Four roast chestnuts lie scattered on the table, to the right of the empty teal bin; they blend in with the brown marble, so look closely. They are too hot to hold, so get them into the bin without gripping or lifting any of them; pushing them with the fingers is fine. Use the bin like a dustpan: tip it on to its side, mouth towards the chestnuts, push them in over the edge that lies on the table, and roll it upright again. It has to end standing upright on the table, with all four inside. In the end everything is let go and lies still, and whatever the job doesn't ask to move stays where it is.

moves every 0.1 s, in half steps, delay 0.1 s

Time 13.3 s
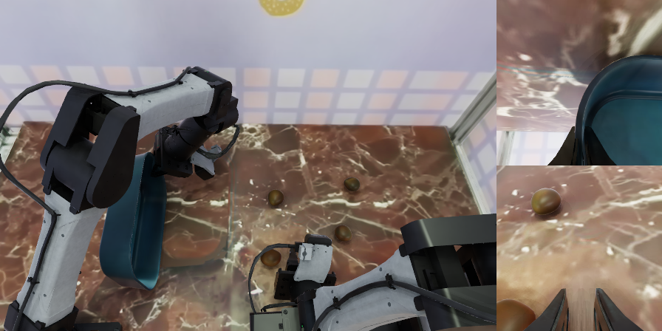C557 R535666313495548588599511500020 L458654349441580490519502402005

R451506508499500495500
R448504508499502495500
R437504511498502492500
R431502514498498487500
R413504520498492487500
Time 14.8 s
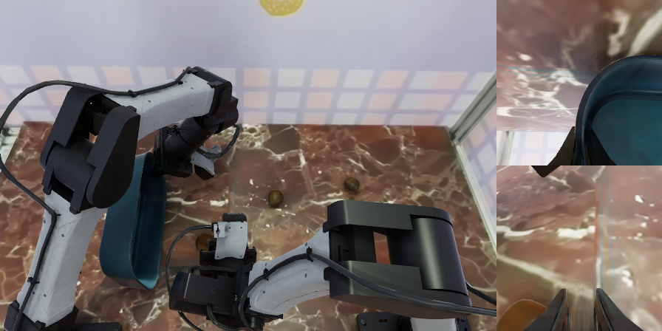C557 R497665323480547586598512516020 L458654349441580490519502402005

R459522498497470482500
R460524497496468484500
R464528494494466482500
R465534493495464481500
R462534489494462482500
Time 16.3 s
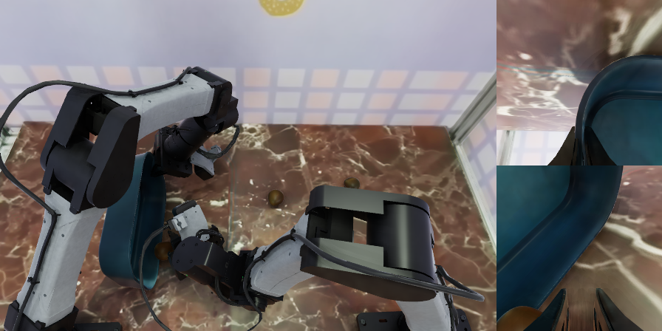C557 R471666325437547562575517564020 L457654349440579491518502402005

R434498455497490501500 L505502499
R434502451497488501500 L507502497499496495495
R443510451495486501500 L509502496500494493495
R454518456494486499500 L512502496501492491495
R478520470495488497500 L512502496501492491495
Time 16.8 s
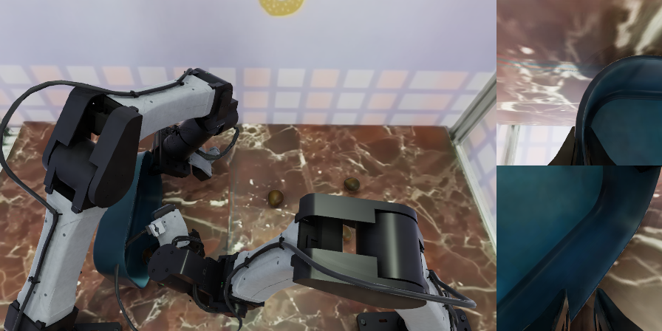C557 R463663321435545561574517565020 L456654350437578492516503401005

R493522477495490497500 L512502496501492491495
R504524479496488495500 L512502496501492491495
R514524481494486494500 L512502496501492491495
R555506491495484492500 L512502496501494491495
R593484500495482490500 L511502497501494491495
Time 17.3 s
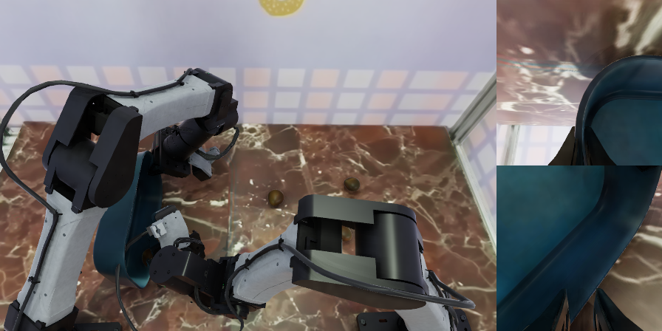C557 R467664320435546560573518566020 L456654350438578492517503401005

R617448519497482493500 L509502496500494493495
R616404536500484500500 L508502495500496493495
R622420550503486502500 L508500495500496493495
R627456561505486499500 L507500497499496495495
R633494567507486492500 L507500497499496495495
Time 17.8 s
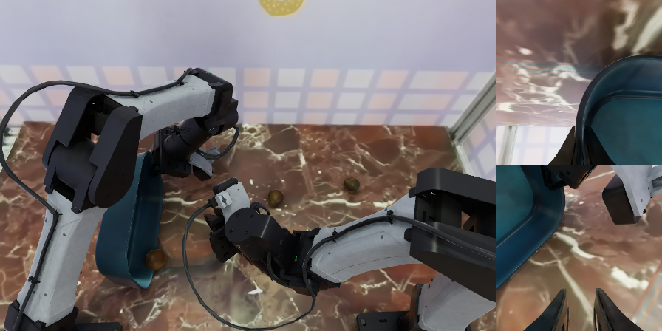C557 R498653333437548561575517564020 L456654349438578491518503402005

R630504567505484491500 L507500497499496495495
R625496569506486494500 L505502499
R620490568508486495500 L505502499
R593514552508488495500 L505502499
R566538538505490496500 L505500499
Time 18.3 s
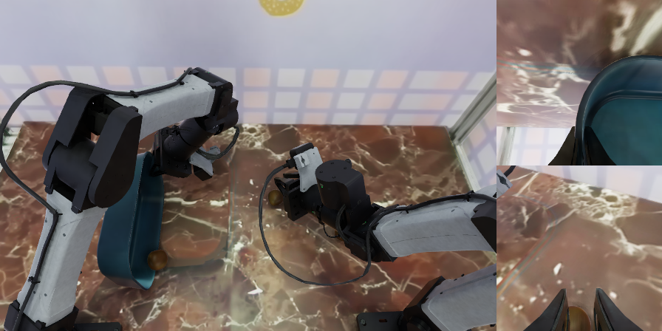C557 R533653353447547570583511555020 L457654349439579490519503402005

R528558512499488495500 L504500500
R510566495492490493500 L504502500
R493540489495488497500
R490524489497488498500
R487512490498488499500
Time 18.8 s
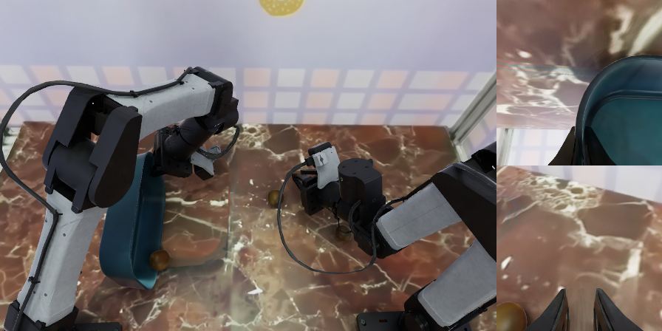C557 R538660356448548571583509555020 L457654349440579490520502402005

R488510488497488498500
R488512488497490498500
R487510490497490498500
R487510490497490498500
R487510490498490499500
R489508491498490499500
R487510490497490498500
R487510490497490498500
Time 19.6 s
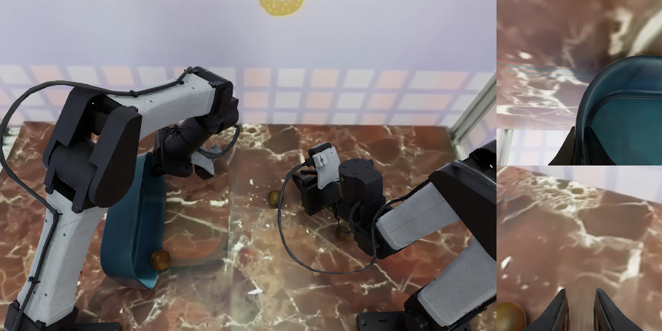C557 R538660356448548570583509555020 L457654349440580490520502402005

R487510490497490498500
R487510490497490498500
R487510490497490498500
R487508490497490498500
R487508490498490499500
R486506492498490499500
R486506492498490499500
R486508492498490499500
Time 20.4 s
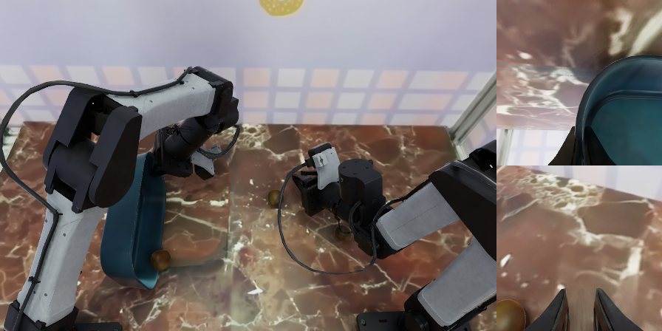C557 R538661356448548570583509555020 L457654349440580490520502402005

R488508493498490499500
R487508490498490499500
R486508492498490499500
R487508490498490499500
R487508490498490499500
R487508490498490499500
R488508493498490499500
R486508492498490499500
R489508491498492499500
R490506494497492501500
R490506494497492501500
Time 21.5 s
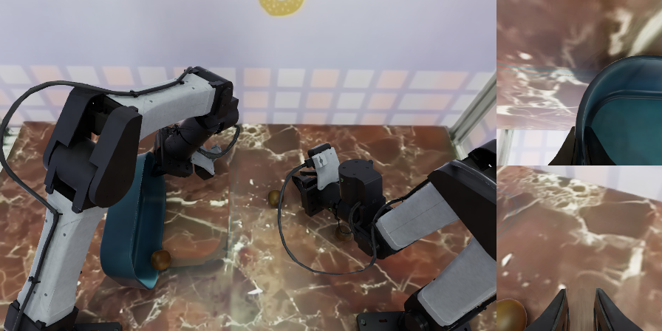C557 R538661356447548570582509556020 L457654349440580490520502402005

R491508492497492501500
R490506494498494499500
R492508493497494498500
R492508493497494498500
R489516495498496499500
R483522494498498499500
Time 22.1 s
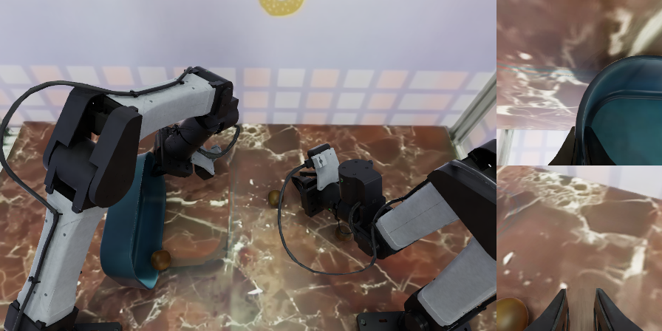C557 R538661356447548570582509557020 L457654349440580490520502402005

R478534494 L498500499501500498495
R472534492
R465524495499500502500
R461512499 L499498497503500499495
R453504497
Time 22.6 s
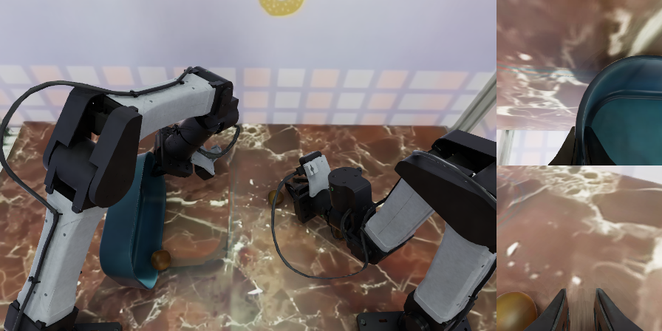C557 R534666354446549568581509558020 L458654349440580490519502402005

R448500497
R439496493
R435498488501502503500
R420496482
R411496477
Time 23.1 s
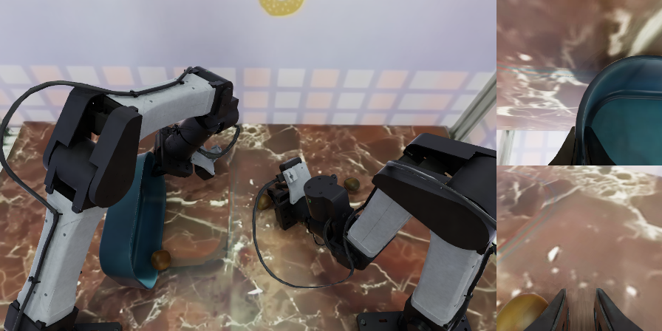C557 R521667349444549567580508560020 L458654349440580490519502402005

R402496469501506503500
R400492468501508505500
R401494466501512505500
R401494466501514505500
R400492465500516507500
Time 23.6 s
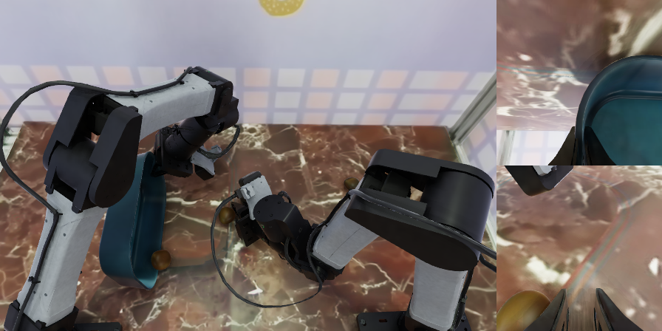C557 R500667340443549566579508561020 L458654349440580490519502402005

R401492463499518509500
R406490466499518513500
R412490468495518516500
R423494472495518516500
R428494475495516516500
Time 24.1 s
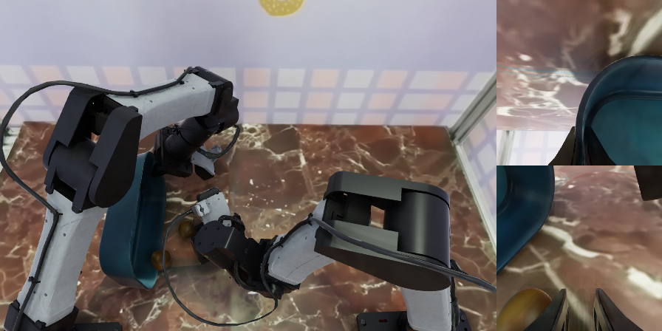C557 R482666331446549569582512556020 L458654349440580490519501402005

R436494478495512511500
R440496480497508510500
R440492480498506508500
R440492480499504506500
R437492476499500506500
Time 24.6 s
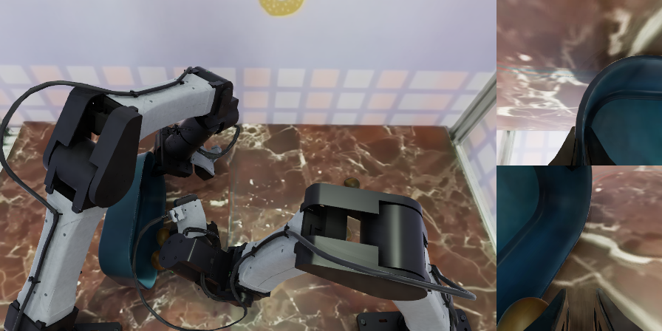C557 R472666328448548570584516551020 L457654349440580490518501402005

R440492475
R456498480
R464504483500498500500
R485510486
R501512491
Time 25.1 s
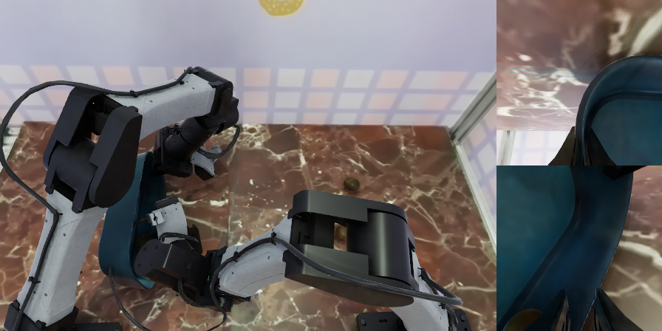C557 R465664326447547570584518552020 L457654349440580490518501402005

R511514493499496497500
R522516495499494495500
R563498501497494493500
R598480504498492492500
R625442510493496496500
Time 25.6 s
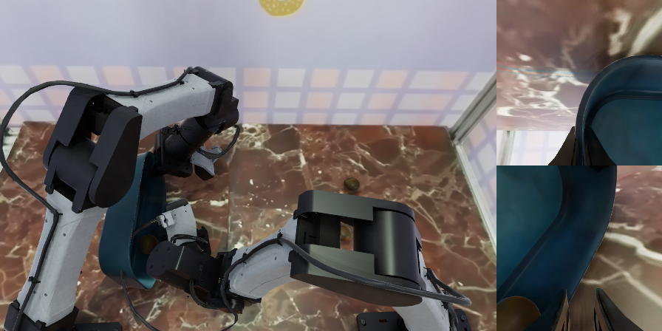C557 R476666326448550569584516552020 L457654349440580490518501402005

R626398516492500505500
R637412506485506505500
R648448496477512503500
R658488486468514495500
R659496484465516495500
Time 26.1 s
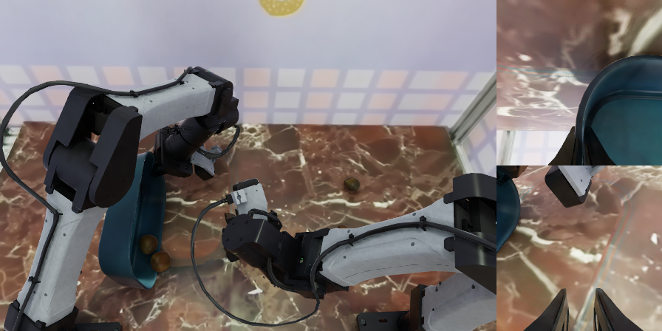C557 R511655328458561567589514543020 L457654349440580490518501402005

R651492482469512497500
R647492482469510497500
R645496480470506496500
R641498480471500494500
R635494486475500494500
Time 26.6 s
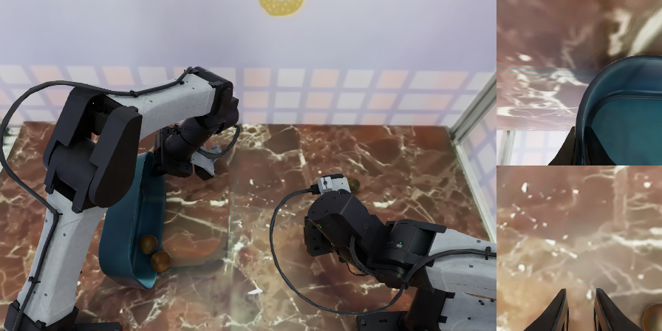C557 R550654325475578558596514523020 L457654349440580490518501402005

R629492492478500494500
R600520493483500494500
R570542496489496495500
R530550493490492497500
R510544492494492499500
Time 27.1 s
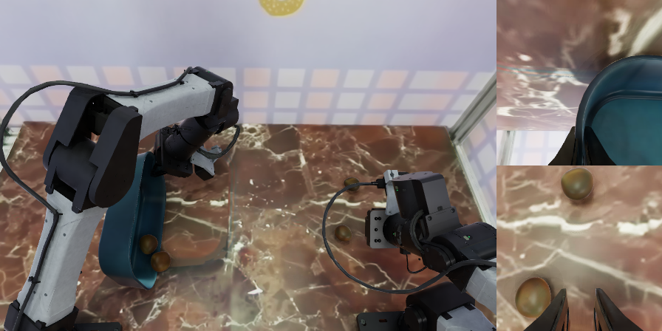C557 R576659325488584553599510506020 L457654349440580490518501402005

R494524494496492500500
R494514494496494502500
R493506496496494502500
R493504496498494503500
R493502496496494502500
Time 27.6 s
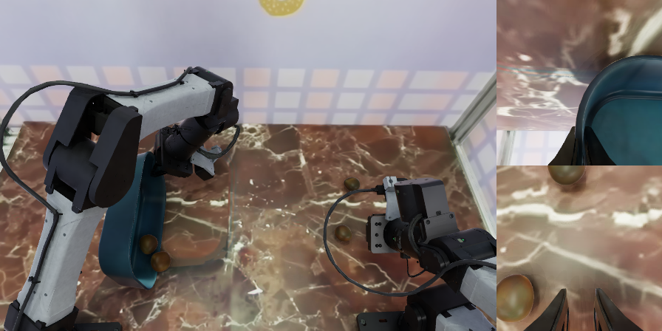C557 R576662325488585552599509508020 L457654349440580490518501402005

R492502498498494503500
R490502497499494502500
R490502497499494502500
R492502498
R492500498
R492500498
R492500498
R492500498
R492500498
R492500498
R492500498
R494500499
R494500499
R494500499
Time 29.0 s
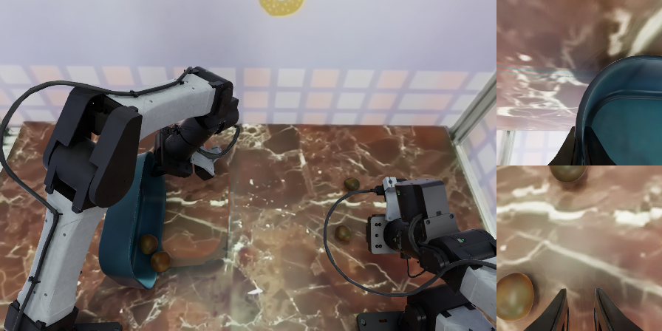C557 R576662325487585551599510509020 L457654349440580490518501402005

R496500500
hold
hold
hold
hold
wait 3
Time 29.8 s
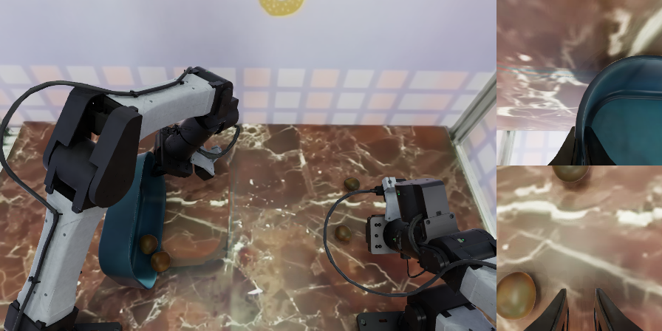C557 R575662324486585551599510509020 L457654349440580490518501402005

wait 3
R497512501500504500500
R495526504501508498500
R493538500502512497500
R494542499502518497500
R489526503512522496500
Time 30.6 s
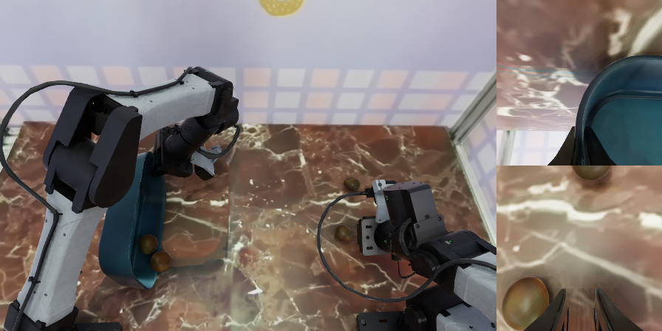C557 R571665326484584552599511513020 L457654349440580490518501402005

R485512505518524497500
R479502508524524498500
R474496512528526500500
R471494513526524499500
R474496512524522498500
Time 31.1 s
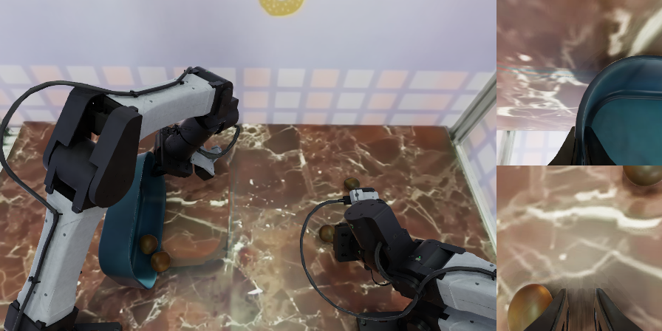C557 R558668326482576563598511515020 L457654349440580490518501402005

R479496515526520499500
R481492516528518500500
R486492515527516498500
R489494514525514497500
R487490518526514499500
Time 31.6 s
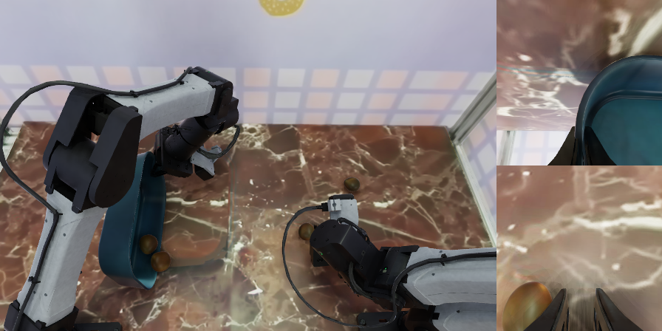C557 R549668327481566573598510516020 L457654349440580490518501402005

R486488519526514499500
R484486523526512499500
R479484527526512499500
R468486525525512501500
R459486522527510502500
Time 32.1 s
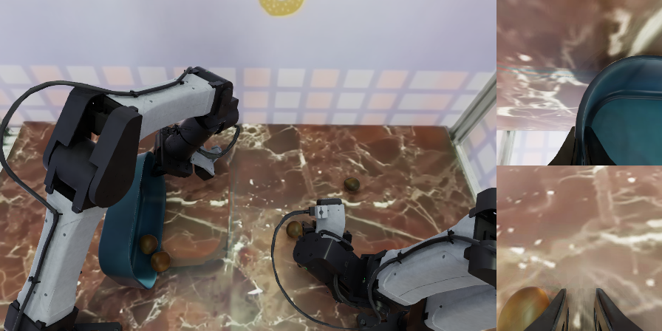C557 R542668330481555581598510517020 L457654349440580490518501402005

R428488519520508502500
R405490517513508501500
R379490518507502504500
R371490515504500505500
R368492513502494504500
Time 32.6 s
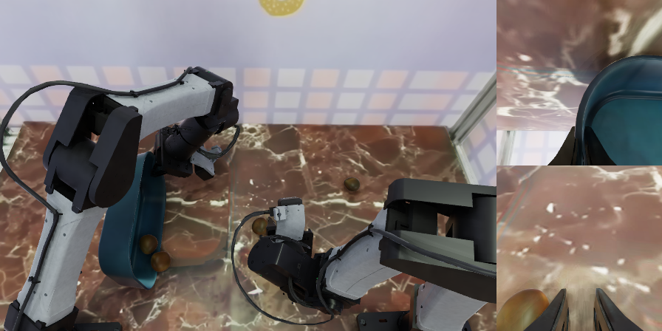C557 R523668332479550584598507520020 L457654349440580490518501402005

R363494510502490504500
R362496508501486503500
R361496505500482500500
R371494501499480506500
R381494500498480511500
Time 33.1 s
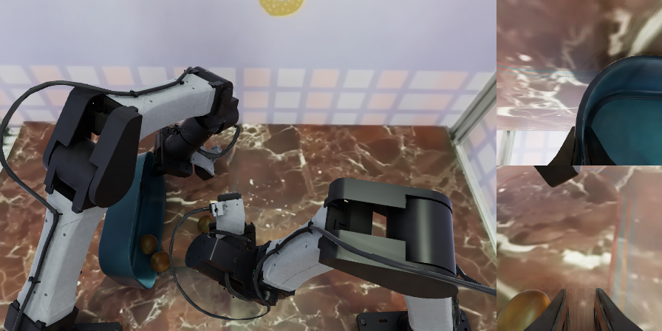C557 R491667333468549581594511531020 L457654349440580490518501402005

R401496498498484511500
R412494498498488511500
R427492498499494509500
R434492497500500507500
R439492496
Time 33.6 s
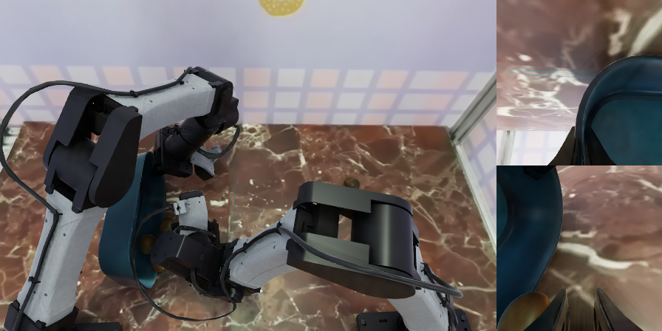C557 R474667333458548577591517539020 L457654349440580490518501402005

R441488497502504504500
R453488500502506504500
R467492504502508504500
R490496505502508504500 L498498496504496500495
R506496506503506502500 L498498496507494500495
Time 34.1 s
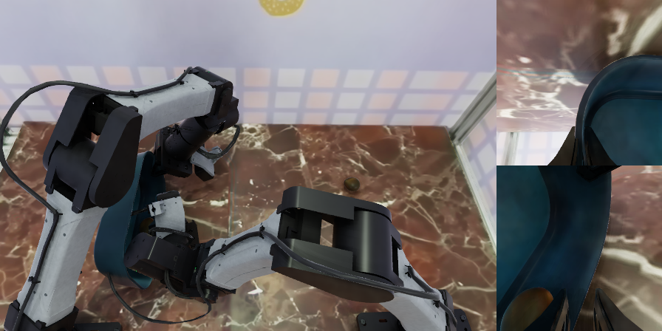C557 R465666331457549576590517540020 L458655349440580490516499401005

R519498507 L498498496509492501495
R530500509503504499500 L498498496509492501495
R582476512502502497500 L498498496506492501495
R623440516501500498500 L498498496506492501495
R661416528500496496500 L497498498506494501495
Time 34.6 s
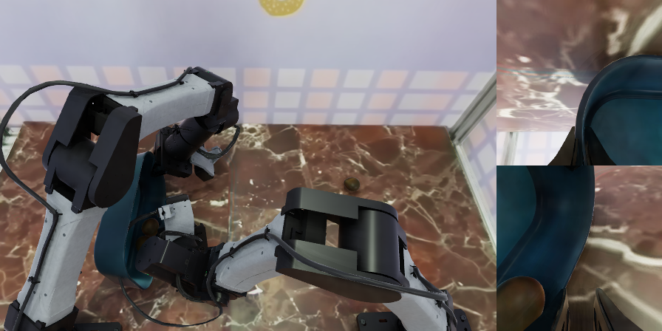C557 R477667330457551575590514542020 L457655349440580490516500401005

R670398544502494501500 L497498498506494501495
R678424554503488502500 L497498498506494501495
R682462554503482499500 L497498498506494501495
R685494549502478492500 L497498498506494501495
R678500542503472490500 L497498498506494501495
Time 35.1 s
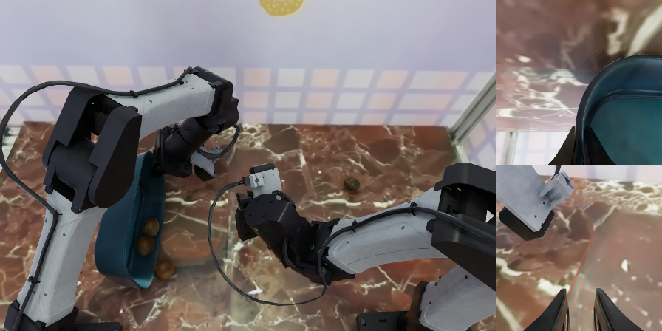C557 R518655342455550574589516543020 L457655349440580490516500401005

R669490542508468495500 L497498498506494501495
R664484541511466497500 L497498498506494501495
R671480550514472497500 L497498498506494501495
R674476556516476496500 L497498498506494501495
R655500549513484494500 L497498498506494501495
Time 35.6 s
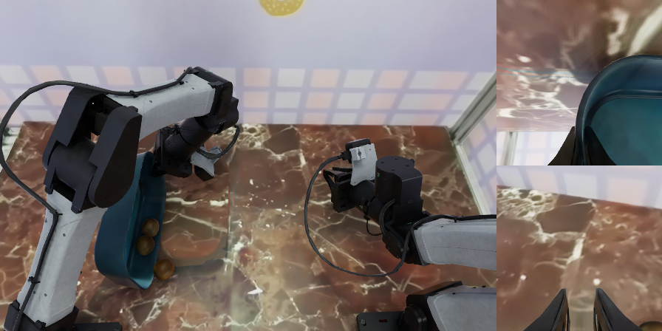C557 R564654356459549577591513540020 L457655349440580490517500401005

R633516550511490493500 L497498498506494501495
R579532532508494495500 L498498496506494501495
R543540517504498498500 L497498498506494501495
R513526506 L497498498506494501495
R507518497 L497498498506494501495
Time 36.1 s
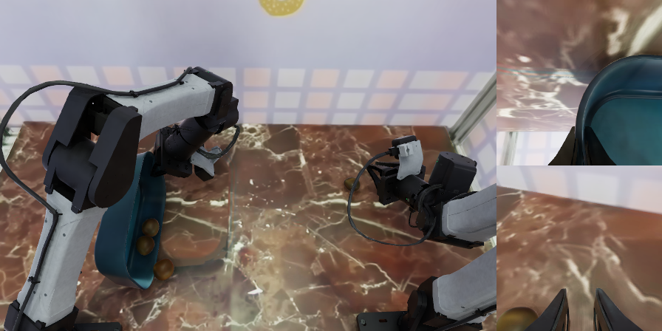C557 R582662362460549578591510540020 L457655349440580490517500401005

R505502499 L497498498506494501495
R507502497 L497498498506494501495
R507504497 L497498498506494501495
R507506497 L497498498506494501495
R507504497 L497498498506494501495
R507504497 L497498498506494501495
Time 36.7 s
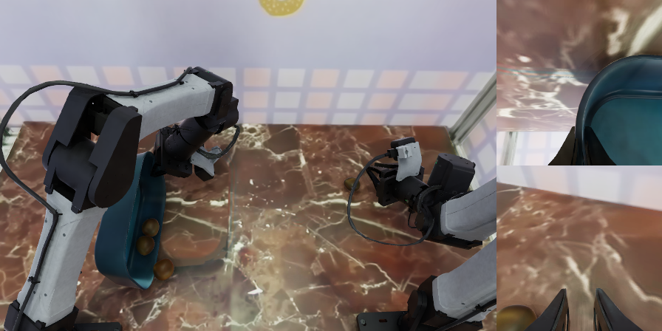C557 R582661362460548578591509541020 L457655349440580490517500401005

R507504497 L497498498506494501495
R507504497 L497498498506494501495
R507504497 L497498498506494501495
R507504497 L497498498506494501495
R507504497 L497498498506494501495
R505504496 L497498498506494501495
R504502498 L497498498506494501495
L497498498506494501495
L497498498506494501495
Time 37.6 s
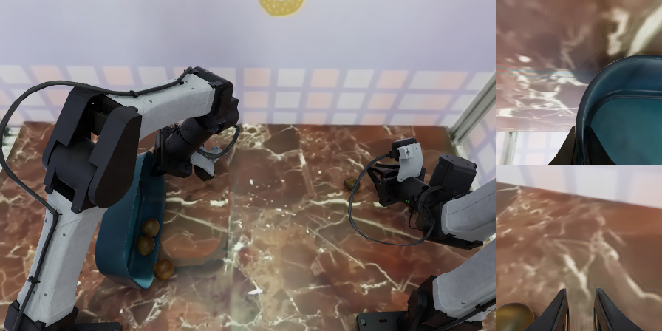C557 R583662362460548578591510540020 L457655349440580490517500401005

R498512499497502501500 L497498498506494501495
R494520499496504500500 L497498498506494501495
R488530497495504501500 L497498498506494501495
R488534497496506500500 L497498498506494501495
R481532496495508501500 L497498498506494501495
R480528495493510500500 L497498498506494501495
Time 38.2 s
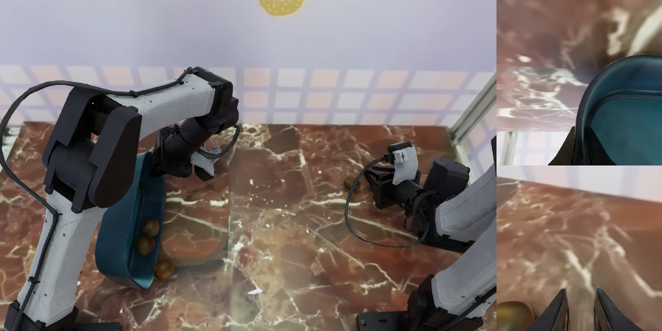C557 R580666362460548578591509541020 L457655349440580490517500401005

R473518495493510500500 L497498498506494501495
R472512497495510501500 L497498498506494501495
R464508494496510500500 L497498498506494501495
R458508493496512500500 L497498498506494501495
R442506491496512500500 L497498498506494501495
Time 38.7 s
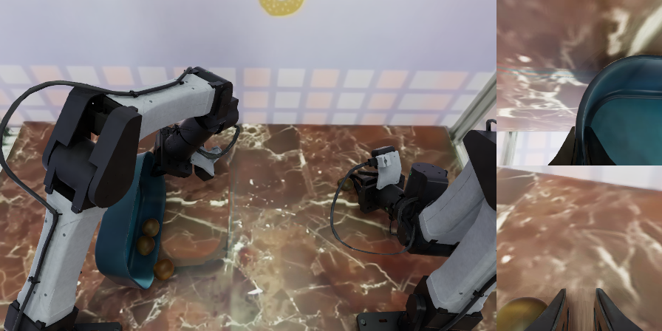C557 R571667360459548577590509542020 L457655349440580490517500401005

R435506491496514500500 L497498498506494501495
R425504492497514501500 L497498498506494501495
R421500494500516500500 L497498498506494501495
R418498492501518503500 L497498498506494501495
R415492498503520502500 L497498498506494501495
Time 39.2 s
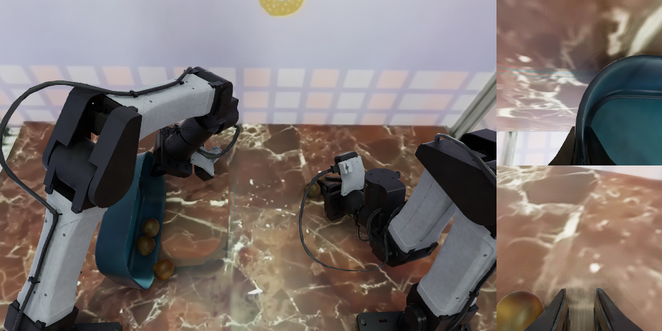C557 R550668355456550575588509547020 L457655349440580490517500401005

R412490498504520505500 L497498498506494501495
R410488497504520505500 L497498498506494501495
R412488495504522505500 L497498498506494501495
R408486493504522505500 L497498498506494501495
R406486492506522506500 L497498498506494501495
